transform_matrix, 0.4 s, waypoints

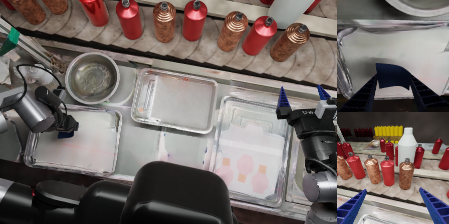R 439 -325 305, 93 25 -26, 25 -97 -1, 103. L 210 391 71, 0 -1 -100, 11 -99 1, 62. Camera 142 1 1076, 20 4 -98, 20 -98 0
right matrix: 0.254 0.253 0.933 0.439 0.059 -0.967 0.247 -0.325 0.965 -0.008 -0.261 0.305; gripper: 0.103
left matrix: 0.994 0.106 0.000 0.210 0.106 -0.994 -0.006 0.391 0.000 0.006 -1.000 0.071; gripper: 0.062

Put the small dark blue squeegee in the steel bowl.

left matrix: 0.995 0.104 0.007 0.372 0.104 -0.995 -0.004 0.359 0.006 0.005 -1.000 0.082; gripper: 0.058
